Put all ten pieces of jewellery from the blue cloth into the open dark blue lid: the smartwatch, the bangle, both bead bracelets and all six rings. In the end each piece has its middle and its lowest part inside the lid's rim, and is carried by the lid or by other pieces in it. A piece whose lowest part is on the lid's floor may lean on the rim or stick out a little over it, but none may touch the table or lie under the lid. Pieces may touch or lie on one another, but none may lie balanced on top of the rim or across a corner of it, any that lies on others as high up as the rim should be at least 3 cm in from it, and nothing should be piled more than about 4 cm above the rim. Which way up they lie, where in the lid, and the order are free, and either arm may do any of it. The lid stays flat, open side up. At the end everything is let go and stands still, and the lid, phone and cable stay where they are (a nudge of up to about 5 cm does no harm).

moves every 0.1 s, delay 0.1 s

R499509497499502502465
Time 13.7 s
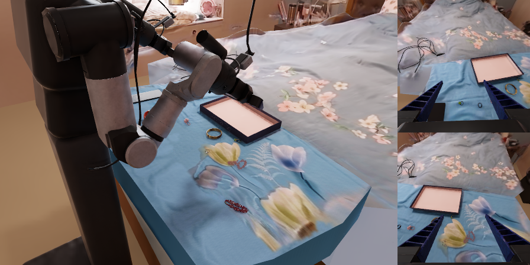C534 R540621471559561553567499426104e458614405 L482619563575556535543500410103e386615513

R498517494497504505465
R495534488494506509479e504498487
R493546485493508512500e506498483
R492554480490510513500
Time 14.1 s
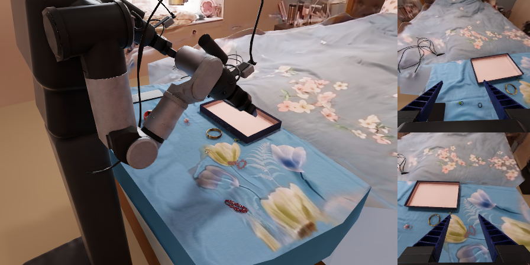C534 R539634466556571543560502420070e459614404 L482619563575556535543500410103e386615513

R491556480490511514500
R491552484492509514500e509498494
R492547485492508513500e515496490
R495538486493506509500
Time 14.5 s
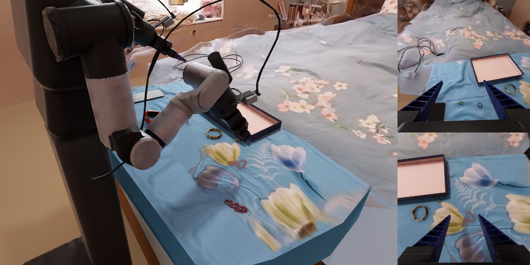C534 R536653459547584528548502412070e460613402 L482619563575556535543500410103e386615513

R495531489495506508500
R497521492496505506500e512496493
R498514494497503504500e515495489
R499507497
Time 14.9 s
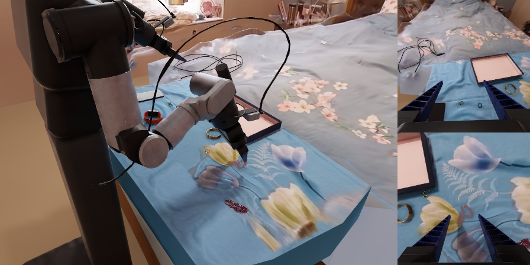C534 R534665455539590518540501409070e464612401 L482619563575556535543500410103e386615513

R499503500
hold
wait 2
R500507500
R500512500
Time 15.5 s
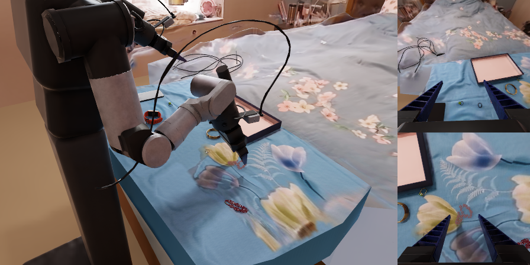C534 R534667455539591518541500409070e465612399 L482619563575556535543500410103e386615513

R499513498
R499511499e505497490
R499509499e507496489
R499507499
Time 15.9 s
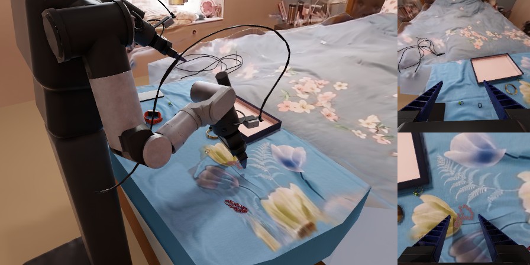C534 R534671454538591517540500408070e466611398 L482619563575556535543500410103e386615513

R499505500
R500506499
R500506499
R499506499e504498494
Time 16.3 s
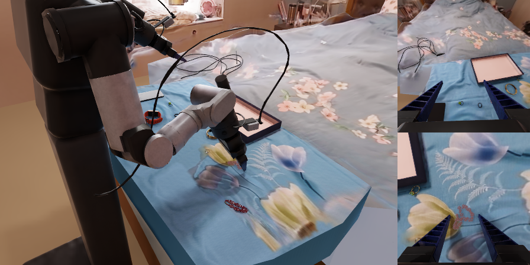C534 R534673454538591517540500409070e466611396 L482619563575556535543500410103e386615513

R499503500500500500468e504498494
R500501500500499500468
R499501500500500500481
R499501500500500500494
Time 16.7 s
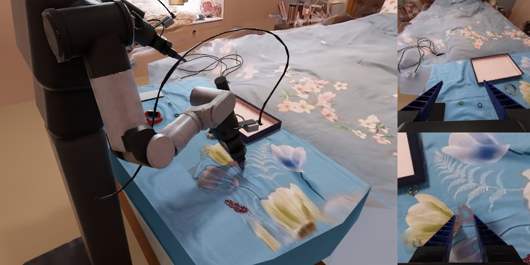C534 R534674454539591517540500409044e467610395 L482619563575556535543500410103e386615513

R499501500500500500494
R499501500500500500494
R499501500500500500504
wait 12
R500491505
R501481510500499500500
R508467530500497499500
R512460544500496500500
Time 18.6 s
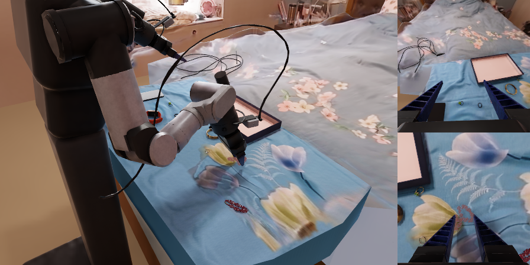C534 R534669457538591517541500409044e470610398 L482619563575556535543500410103e386615513

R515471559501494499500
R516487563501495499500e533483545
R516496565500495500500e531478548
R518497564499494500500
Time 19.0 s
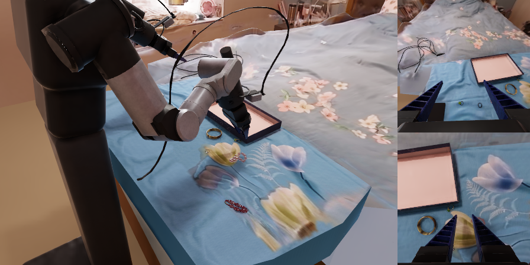C534 R540660481537591521547501412038e482605414 L482619563575556535543500410103e386615513

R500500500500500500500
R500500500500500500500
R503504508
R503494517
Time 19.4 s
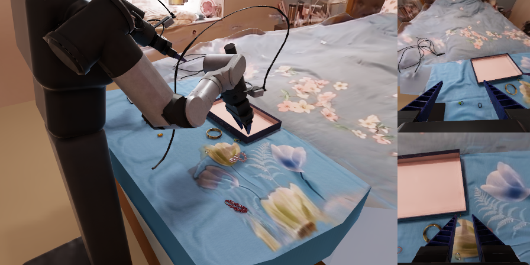C534 R543659492537590522551501414038e486602422 L482619563575556535543500410103e386615513

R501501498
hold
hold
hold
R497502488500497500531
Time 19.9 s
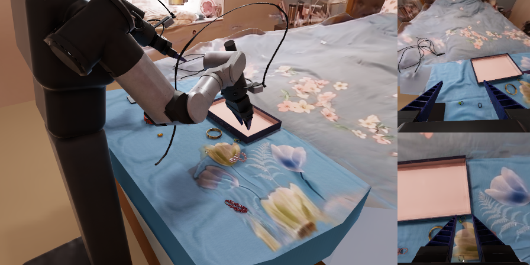C534 R543660492536591522550500414038e487601423 L482619563575556535543500410103e386615513

R494505477500495500531
R490510458499492500518
R487511447500488500500
R489511448500490500500
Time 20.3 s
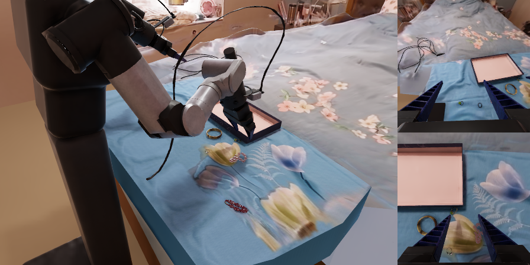C534 R540663479534591525560500420069e484604411 L482619563575556535543500410103e386615513

R491509458500492500500
R493505472500494500500
R496504480500496500500
R498501492
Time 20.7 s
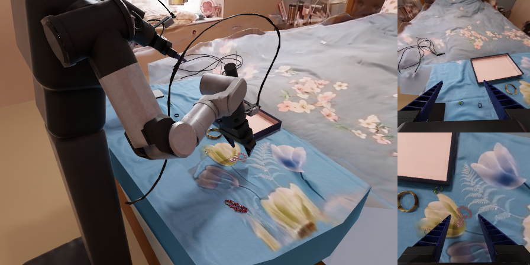C534 R536666463530591528569500427069e480605394 L482619563575556535543500410103e386615513

R500500497
R501498502
R501498501
hold
hold
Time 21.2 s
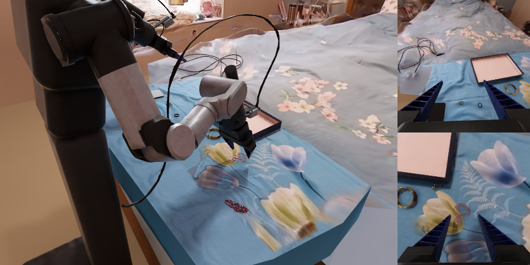C534 R536667462530591528569500428069e479605392 L482619563575556535543500410103e386615513

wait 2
R499503501501495499500
R498506501501490499500
R496509499500489500500
R496509499500489500500
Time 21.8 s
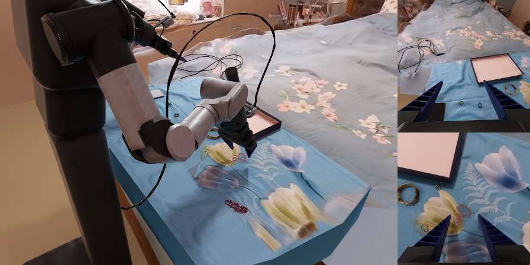C534 R535668463527590534578500437069e479604390 L482619563575556535543500410103e386615513

R497511499500494501500
R498511498
R498510499
R498509500
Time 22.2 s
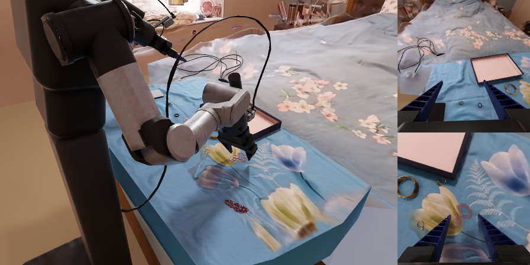C534 R535671463525590535581501441069e479604389 L482619563575556535543500410103e386615513

R499508499
R499508499
R499508499
R498508499
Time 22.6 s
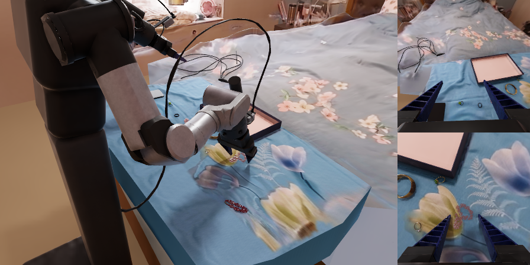C534 R535673463525590535581501441069e479604389 L482619563575556535543500410103e386615513

R498505499499500500468
R498503499499500500468
R498502500499500500481
R498502499499500500493
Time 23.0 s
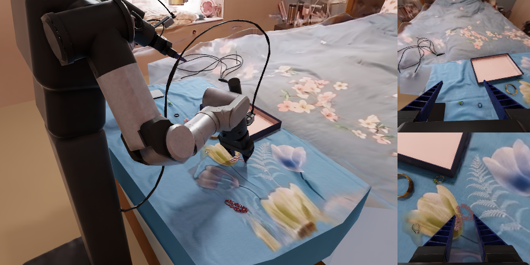C534 R535674463526590535581500441044e479604390 L482619563575556535543500410103e386615513

R498502499499500501493
R498502499500500501493
R498502499
R498502499
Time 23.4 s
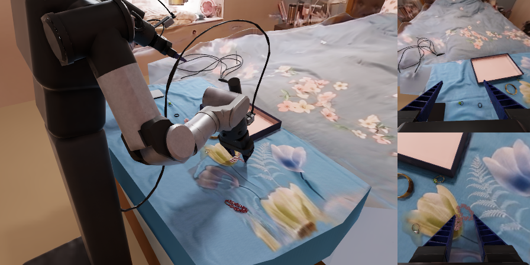C534 R535674463525590535581500441044e479604390 L482619563575556535543500410103e386615513

R498502499
R498502499
R498502499
R498502499
R498502499
R498502499
R498502499
R498502499
R498502499
R498502499499500500504
R498502499499500500490
R498502499
R499492504500500501504
R500482508
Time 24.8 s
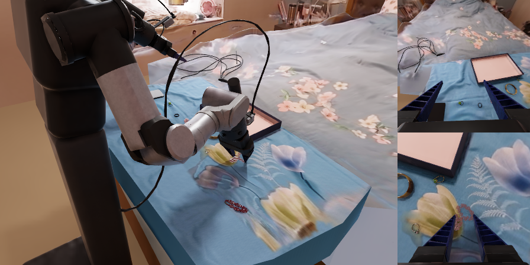C534 R534674462525591534581500441044e480604392 L482619563575556535543500410103e386615513

R507468526
R511461538500500499490
R513470553501499499504
R514484558
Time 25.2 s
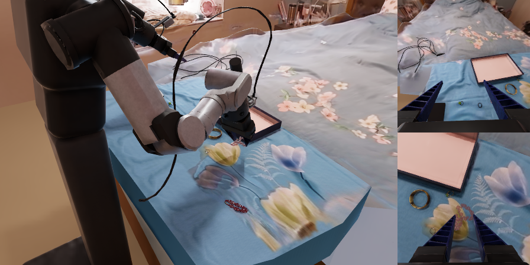C534 R537662474525591535581501441044e486602400 L482619563575556535543500410103e386615513

R514493560500500500490
R515497560
R514506555500500499504
R512513549
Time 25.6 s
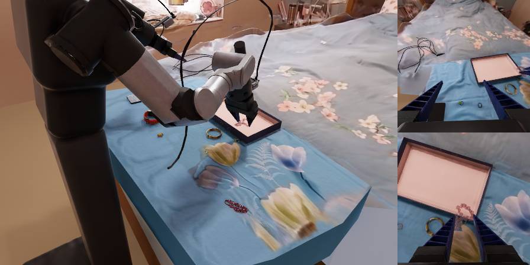C534 R543660500525590536581501441044e492597422 L482619563575556535543500410103e386615513

R507524527
R504530509
R501527496
R499517497
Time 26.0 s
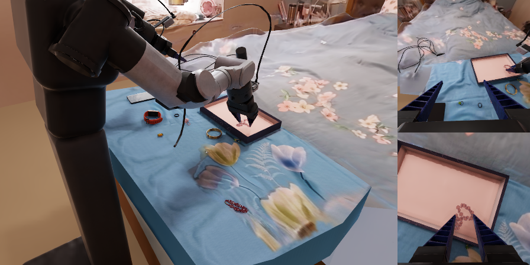C534 R546669510525590535581500441044e492592435 L482619563575556535543500410103e386615513

R500508498499500500514e503497500
R500503498499501500513e504496499
R503498500500500499508
R501498501
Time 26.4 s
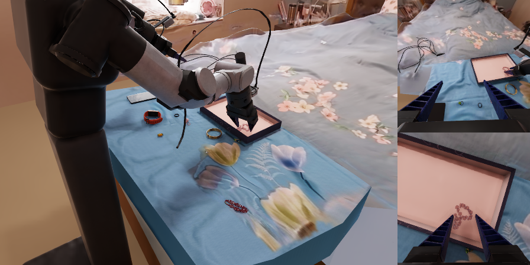C534 R545673509525591534581500441056e492592435 L482619563575556535543500410103e386615513

R501498501
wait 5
R496492499
R492484497
R481472492500496500500
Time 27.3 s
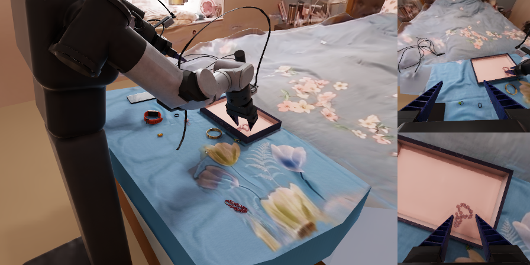C534 R544669508525590535581500441056e493593431 L482619563575556535543500410103e386615513

R471464487500492500500
R463480485501491500472
R458500484500492500472
R463514483499494500484
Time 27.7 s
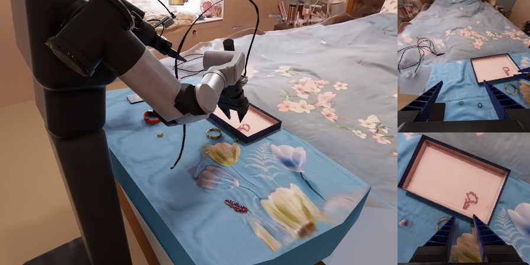C534 R529661502521591537587500450030e491598421 L482619563575556535543500410103e386615513

R473516488500495500500e491510480
R483514492500496500500e495506486
R488510495
R495505498
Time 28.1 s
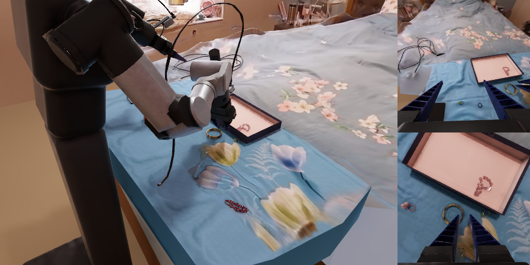C534 R522666499519591538589500455028e488602414 L482619563575556535543500410103e386615513

R499502499
hold
hold
R500506499
R500510500
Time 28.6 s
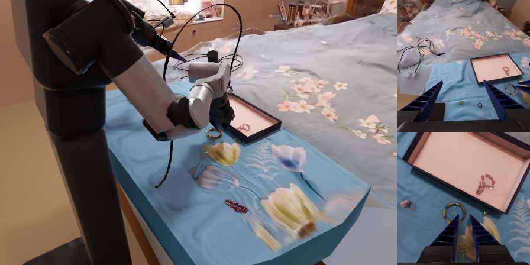C534 R521667498519590538590500456028e487602414 L482619563575556535543500410103e386615513

R498512499
R499510499
R499509499
R499507499
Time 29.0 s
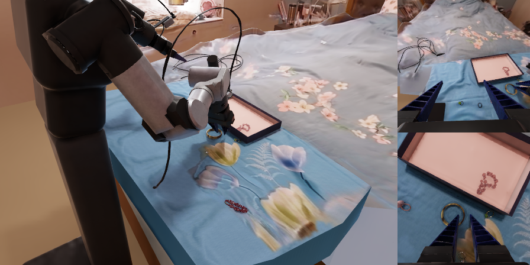C534 R521671498519590538590500455028e486603414 L482619563575556535543500410103e386615513

R499507500
R499507500
R499507499
R499505499
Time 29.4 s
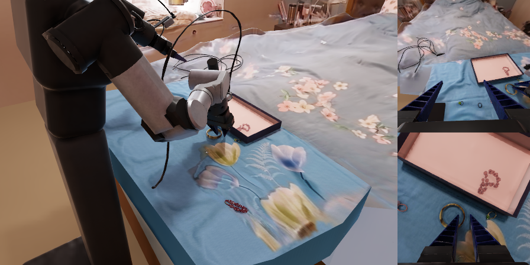C534 R521673498519590538590500455028e486603414 L482619563575556535543500410103e386615513

R499503499500499500473
R499501500500499500473
R499501499500500501487
hold
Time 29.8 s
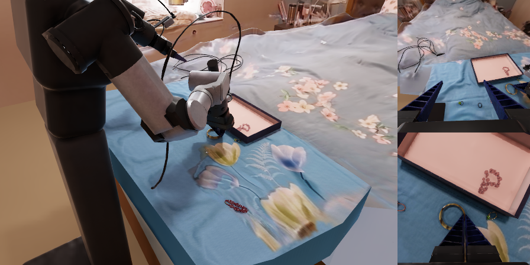C534 R521674498519590539590500456005e485603414 L482619563575556535543500410103e386615513

hold
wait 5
R503492503
R506484506
R515467518501500499497
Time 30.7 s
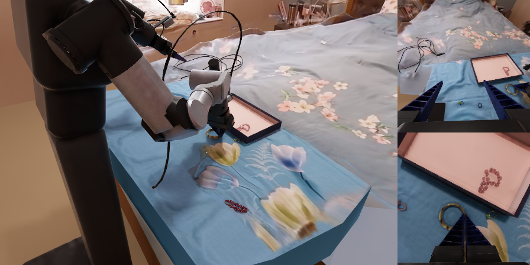C534 R521673498518591538590500456005e487602415 L482619563575556535543500410103e386615513

R520457527503500498497
R530468539504500498497
R536485545504500498497
R535500542504500498497
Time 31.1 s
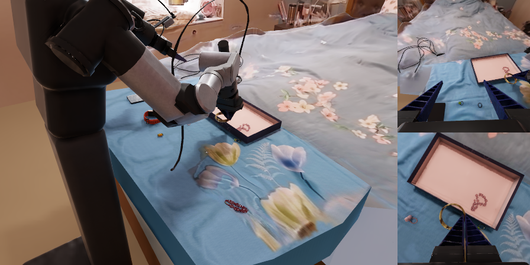C534 R531660510520589541590500456005e492596425 L482619563575556535543500410103e386615513

R531510536503500499497
R516522517
R503527503502501499497
R496525497
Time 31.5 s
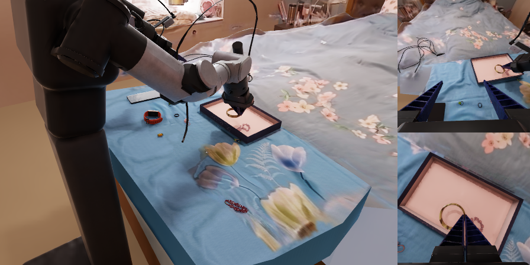C534 R542666522522587545590500456005e493589439 L482619563575556535543500410103e386615513

R495517497
R497506501500500500514e502498500
R498502502500500500513e504497500
R501498502500499499509
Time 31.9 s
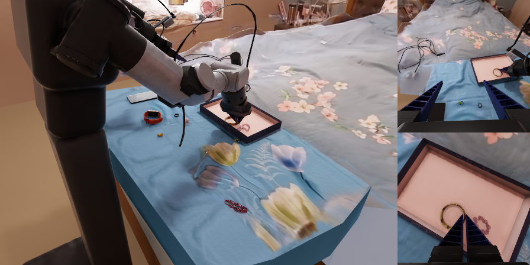C534 R540672520522587545590501456012e492590438 L482619563575556535543500410103e386615513

R500498502
R500498502
R500498502
R499499502
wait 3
R499491495500501500500
R499482489500503500500
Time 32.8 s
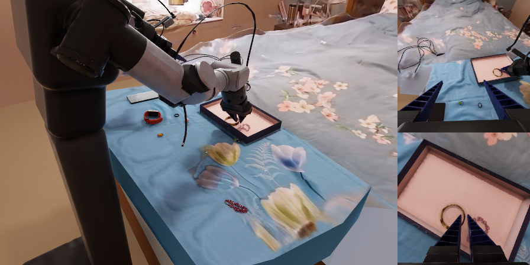C534 R540671520522587545590500456017e493590437 L482619563575556535543500410103e386615513

R498474472500511498534
R495469458501519498534
R492479448501521498521
R493488443502522498500
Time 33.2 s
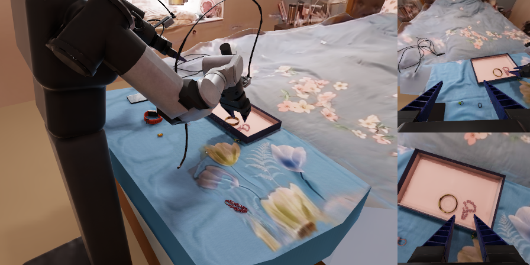C534 R539660503535586538575499434050e492597420 L482619563575556535543500410103e386615513

R491497439501523499500
R492499438501523499500
R492499438501523499500
R493500437500523499500
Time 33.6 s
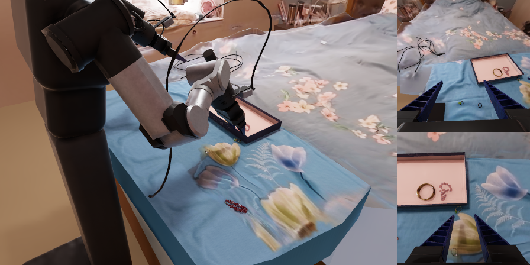C534 R536659481546585526552499414051e485603404 L482619563575556535543500410103e386615513

R493500438500523499500
R493500437501524498500
R493500436501524498500
R492501436500523499500
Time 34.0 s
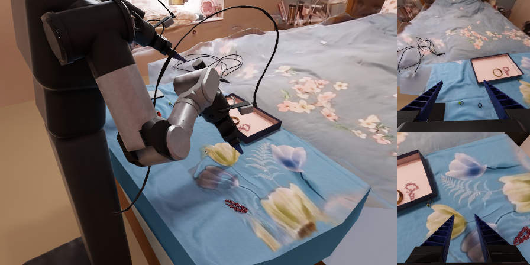C534 R533659454554584509518499402051e474606390 L482619563575556535543500410103e386615513

R493501436500524499500
R493501436500524499500
R493506440500522499500
R494510443500521499500e469500486
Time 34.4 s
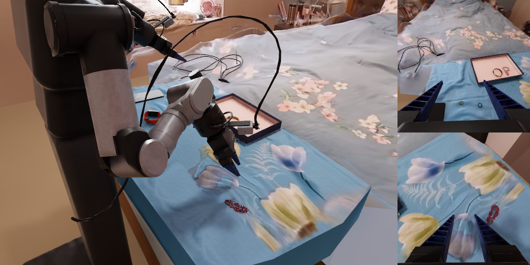C534 R530660428555583490484500401051e463606380 L482619563575556535543500410103e386615513

R495513455500518499500e473501493
R496514464500515499500
R497513474500510500500
R498510481499507500500
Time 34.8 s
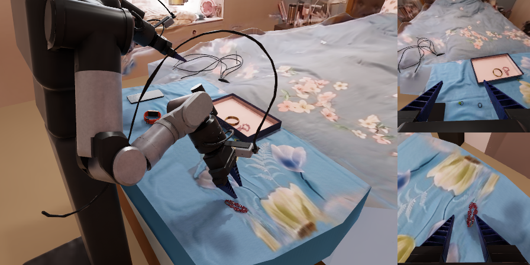C534 R528665411553582478461501408051e454606377 L482619563575556535543500410103e386615513

R499505491499504500500
R500502496
R501500497
R501500498
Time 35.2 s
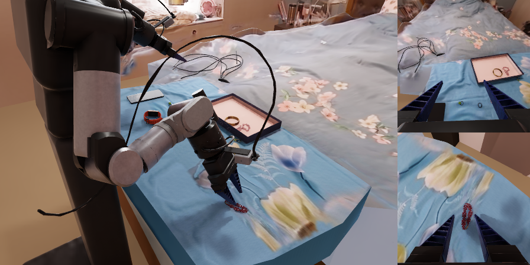C534 R527667408551582475457500410051e452606376 L482619563575556535543500410103e386615513

hold
R500500498
hold
R500506498
R499511497
R497512498
R497510499
R498508500
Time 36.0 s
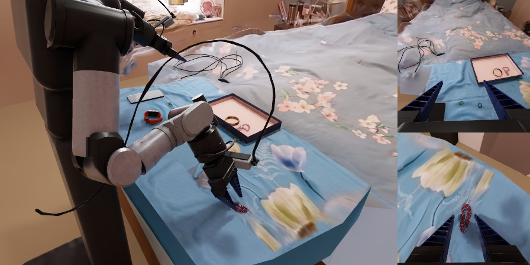C534 R527670407551582474456500410051e451606376 L482619563575556535543500410103e386615513

R499507500
R499506500
R498506499
R498507500
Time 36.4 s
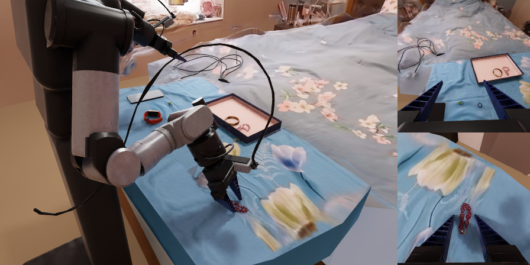C534 R527673407551582474456500410051e451606376 L482619563575556535543500410103e386615513

R499505500
R499502501501500500470
R499502501501500500470
R498502501500500500482
